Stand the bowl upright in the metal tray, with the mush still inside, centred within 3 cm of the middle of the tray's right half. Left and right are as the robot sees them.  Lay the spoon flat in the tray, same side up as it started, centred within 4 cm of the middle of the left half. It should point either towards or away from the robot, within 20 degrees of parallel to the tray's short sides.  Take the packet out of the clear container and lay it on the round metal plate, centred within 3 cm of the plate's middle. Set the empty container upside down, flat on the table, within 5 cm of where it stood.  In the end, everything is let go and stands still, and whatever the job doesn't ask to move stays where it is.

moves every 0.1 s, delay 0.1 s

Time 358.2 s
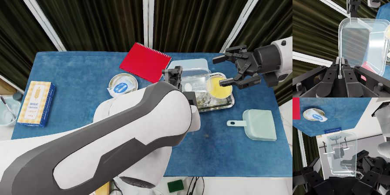C567 R557623324407535491502479402085e587546228 L529618323532530590531586460002e434540210

hold
R501501502
R501501502
R500501502
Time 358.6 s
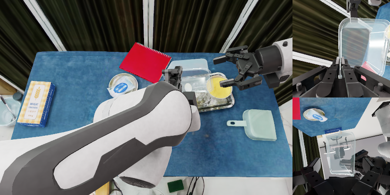C567 R558622323407535491501479402085e586545227 L529618323532530590531586460002e434540210

R500501502
R500501502
R500501502
R500501502
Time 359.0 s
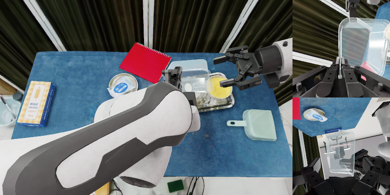C567 R558622323407535491501479402085e586545227 L529619323532531590531586460002e435539210

R500501502
R495503501
R490505500
R486507499
R483509498
R486508498
R490505498
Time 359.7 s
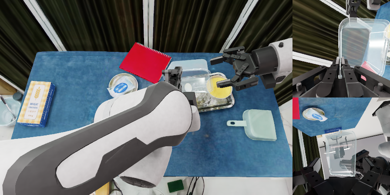C567 R554624323407535491502479402085e586545228 L529619323532531590531586460002e435539210

R494503499
R497501499
R497501499
R497501499
R497501499
R497501499
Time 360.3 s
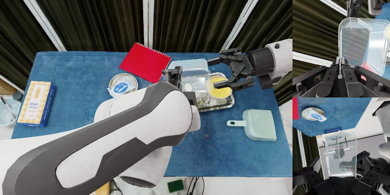C567 R553625323407535491502479402085e586545228 L529619324532531590531586460002e435539210

hold
hold
hold
hold
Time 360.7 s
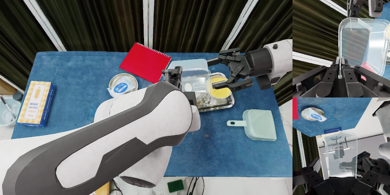C567 R553625323407535491502479402085e585545228 L529619324532531590531586460002e435539210

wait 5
R501499499500500500460
R501499499500500500460
R501499499500500499460
R501499499500500499460
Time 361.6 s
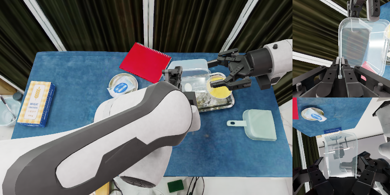C567 R553625323407535491502479402056e585545228 L529619324532530590531586460002e435539210

R501499499500500499460
R501499499500500500460
R501500499500500500460
R501500499500500500460
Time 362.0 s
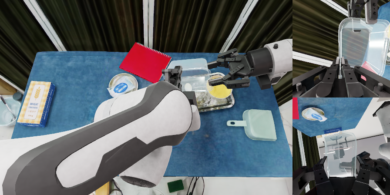C567 R553625323407535491502479402055e585545228 L529618324532530590531586460002e435539210

hold
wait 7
L500500500500500501521
L500500500500500500521
L500500500500500501521
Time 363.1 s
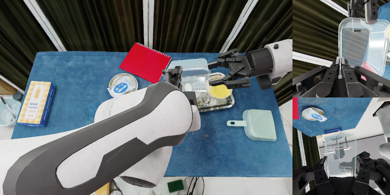C567 R553625323407535491502479402055e585545227 L529618324532530590531586460009e435539210

L500500500500500501509
hold
hold
hold
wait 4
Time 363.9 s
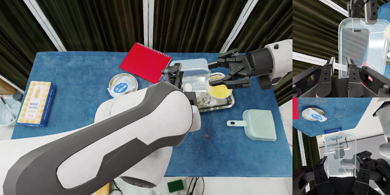C567 R553625323407535491502479402055e585545227 L530618324532530590530587460024e435539210

L497498494
L494496487
L488490470
L481483455
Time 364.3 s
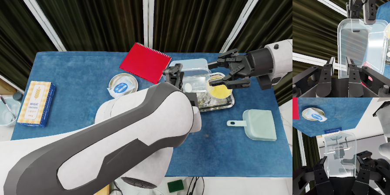C567 R553625323407535491502479402055e585545227 L530619322532531589529587459024e433540208

R497504497503498500490 L476473449
R495508494507497500490 L473465449501499497500
R489520487517492500490 L474465462502499497500
R484531480526488500490 L478470474502499497500
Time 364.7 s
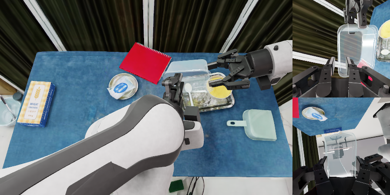C567 R553625322407535491504484401055e585545227 L528614312532532589528587459024e426542202

R478543474535485499490 L484481484
R474550469541483498490 L489491490
R472553466544482498490 L492497492
R471552465545481498490 L494499493
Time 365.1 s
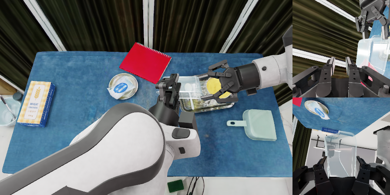C567 R548637315408536489519520404055e584545227 L525608309532530590529587461024e419545196

R472550466546481498490 L494499493
R472548468546482499490 L494499493
R472548470546482499490 L494498494
R472548470546483499490 L494497495
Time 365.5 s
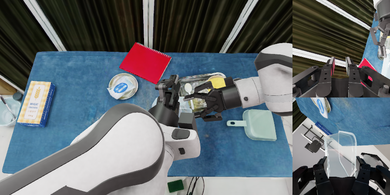C567 R540654304410542489537561430055e582544226 L525609308531531590530587460024e418545195

R472550471545483499490 L496496496
R473551471544483500490 L497497497e499502492
R476551475539484500490 Le503500494
R478553479534486500490
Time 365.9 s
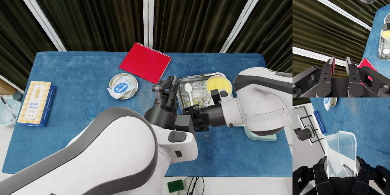C567 R533669294412546493547585474055e580544227 L523607307532530590531587461024e416546194

R484554489523491500490 L502502502
R488555497513495501490 L503502502
R491548504505498501490 L503502502
R493541508 L503502502
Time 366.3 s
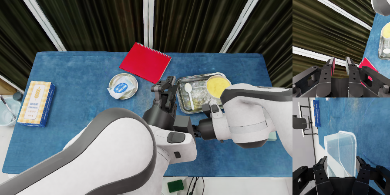C567 R530682287413549495549587501055e580547233 L523607306531530590530587461024e417547192

R493532512 L503502502
R493525513 L503502502
R494517513 L503502502
R494512512 L503502502
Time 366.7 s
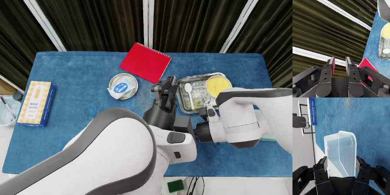C567 R529690287413549494549587502055e583551240 L523607306532530590530587461024e417546192

R494509511 L503502502
R495508510 L503502502
R495508509 L503502502
R495508508 L503500502
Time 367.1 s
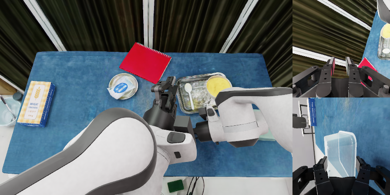C567 R529691289413549495548587502055e584553242 L523608306531530590530587460024e417546192

R496507505 L502499502
R497505503 L502498501
R499502501 L501499500
hold
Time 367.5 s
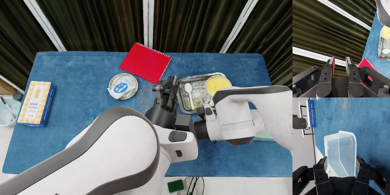C567 R528693290412548495548588501055e584554244 L524608307531530590530586460024e418546193

R501498500
R501497499
R501497499
R501497499
R501497499
R501497499
R501497499
R501497499
R501497499501500500514
R501497499501500500511
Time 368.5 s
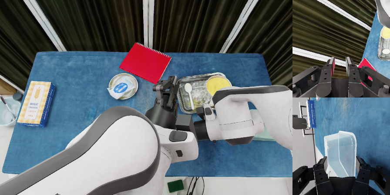C567 R528693290412548495548588502055e584555245 L524608307531530590530586460024e418546193

R501497499501500500511
R501498499500500500507
R501499498
R501499498
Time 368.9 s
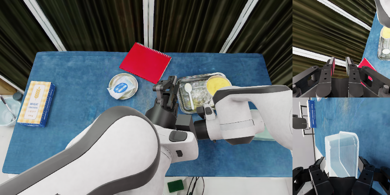C567 R528693290412548496548588503066e584554244 L524608307531530590530586460024e418546193

R500500497
R500499498
hold
hold
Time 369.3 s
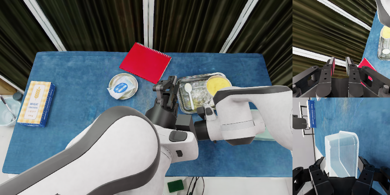C567 R528693290412548496548588502066e584554244 L524608307531530590530586460024e418546193

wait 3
R504501500
R509502500
R515503500
R520504500
R529496499
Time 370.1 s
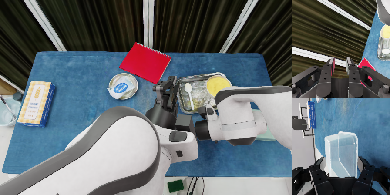C567 R530693290412548497548588502066e585554243 L524608307532531590530586460024e418546193

R536487499
R539467501
R539450502
R532441501
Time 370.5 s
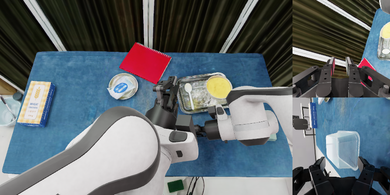C567 R539689291412547497547588503066e587552240 L524608307532531590530586460024e418546193

R525439499
R516453495498499498500
R510467493498499498500
R506484492498499498500
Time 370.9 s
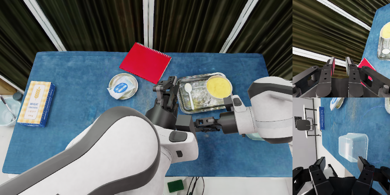C567 R546672293411546498546589503066e584545228 L524608307532531590530586460024e418546193

R505495492497498499500
R504501493497498499500
R504503495497498500500
R505503497497499500500
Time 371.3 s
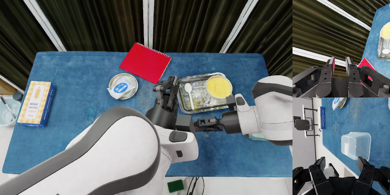C567 R546669292412547498547588504066e582543223 L524608307532531590530586460024e418546193

R505502497497499500500
R504502498
R502502500
R500502502
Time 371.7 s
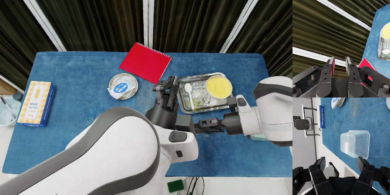C567 R547669290412548497548588502066e582543223 L524608307532530590531586460024e418546193

R498502502
R498501503
R498501503
R499502503
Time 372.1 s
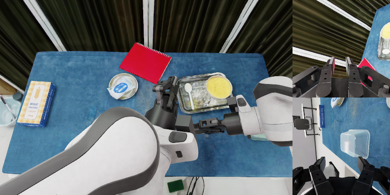C567 R547669290412548496548588502066e582543223 L524608307532530590531586460024e418546193

R500502502
R501502501
R501502501
hold
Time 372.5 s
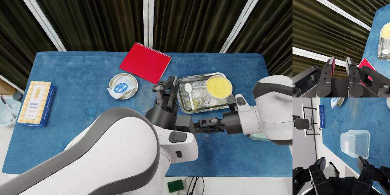C567 R547669291412548496547588502066e582543224 L524608307532530590530587460024e418546193

hold
hold
hold
hold
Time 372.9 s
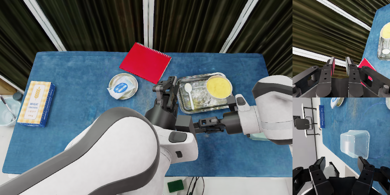C567 R547669291412547496547588501066e582544224 L524608307532530590530587460024e418546193

hold
hold
hold
hold
